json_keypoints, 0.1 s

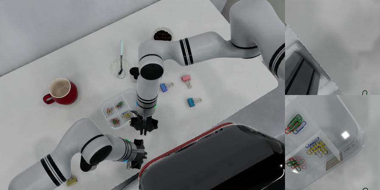R 220 -21 62, -26 22 -94, -64 -77 0, 6. L 154 23 63, -22 -27 -94, 77 -64 0, 6. Camera 124 46 806, 27 -18 -95, -55 -83 0
{"right": {"points": [250.9, -47.9, 174.6, 227.8, -11.4, 61.9, 211.2, -31.2, 61.9]}, "left": {"points": [180.1, 54.3, 176.0, 163.9, 14.2, 63.4, 143.7, 30.9, 63.4]}}

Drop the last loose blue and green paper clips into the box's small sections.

{"right": {"points": [270.8, -48.0, 174.5, 249.8, -11.1, 61.8, 235.3, -24.9, 61.8]}, "left": {"points": [202.1, 56.5, 176.1, 183.6, 18.6, 63.3, 168.2, 31.4, 63.3]}}
